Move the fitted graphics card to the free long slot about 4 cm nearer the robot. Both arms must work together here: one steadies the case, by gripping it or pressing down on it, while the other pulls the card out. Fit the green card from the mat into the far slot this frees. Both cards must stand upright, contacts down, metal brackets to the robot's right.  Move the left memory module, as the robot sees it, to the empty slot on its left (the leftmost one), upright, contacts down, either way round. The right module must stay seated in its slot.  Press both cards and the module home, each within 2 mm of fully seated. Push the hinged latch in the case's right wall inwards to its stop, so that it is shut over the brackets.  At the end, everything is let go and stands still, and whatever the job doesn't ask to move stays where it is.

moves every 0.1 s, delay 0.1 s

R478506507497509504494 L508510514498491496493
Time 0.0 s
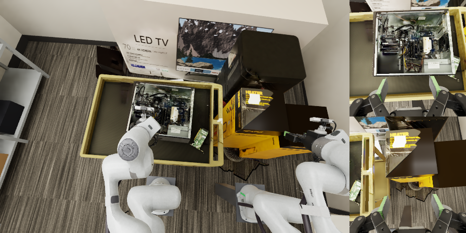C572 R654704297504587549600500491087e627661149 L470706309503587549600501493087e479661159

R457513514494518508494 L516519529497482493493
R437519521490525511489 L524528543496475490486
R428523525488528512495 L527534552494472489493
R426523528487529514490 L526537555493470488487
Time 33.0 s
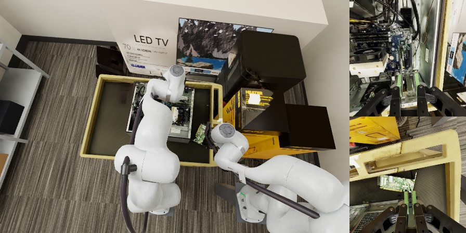C572 R561766297500600503475503403013e629636222 L504753373498599512509488599027e480644257

R488542497498509499509 L500499498
R487540497498509500508 L500498498
R487537497499509500508 L500498499
R490528498499506500500 L500498499
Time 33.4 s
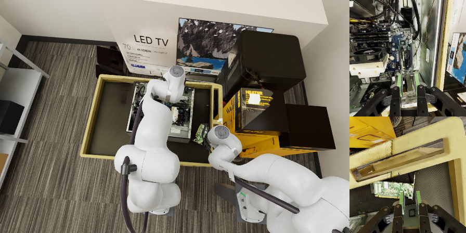C572 R559777295500600501467501406025e618637225 L504754373498599512509489599027e480644257

R491524499499505500509 L500498498
R491520499499505500509 L500498499
R491518500499504500508 L500498498
R491517501500504500500 L500498498
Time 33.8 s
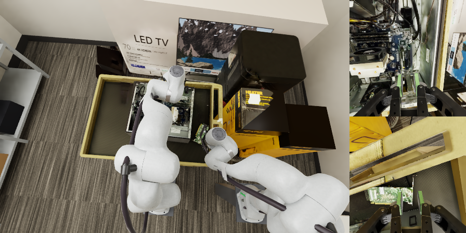C572 R558784294501600501462501408034e611639227 L504754373498599512509488599027e480644257

R491515502500503500500 L500499498
R491514502
R491514502500503500500
R491513503
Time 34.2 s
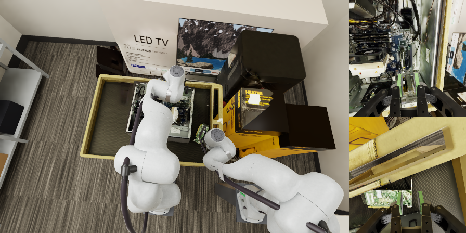C572 R557787294501600501459501409034e607641227 L504753373497599512510488599027e480644256

R492512503499502500500
R493510504
R494507504
R495505505
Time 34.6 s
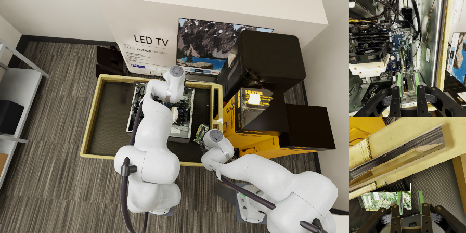C572 R556790293501600500457501409034e604642228 L504753372498599512509488599027e480644256

R495504505
R495503504
R495503504
R496503504
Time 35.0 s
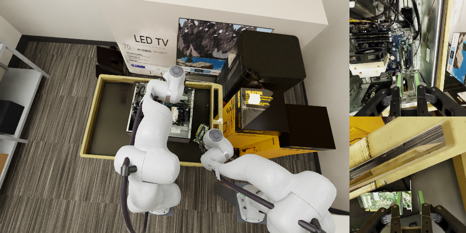C572 R555790294501600500457501410034e604642228 L504753372498599512509488599027e480644256

R497503503
R499502501
hold
hold
